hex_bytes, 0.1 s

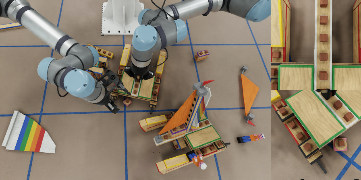R -81 744 274, 19 97 18, 67 0 -74, 82. L 47 733 385, -1 100 3, 98 2 -21, 13. Camera 816, 4 91 41, 100 -5 0

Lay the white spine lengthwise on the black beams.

800800800800800800127800800800800800800FF9
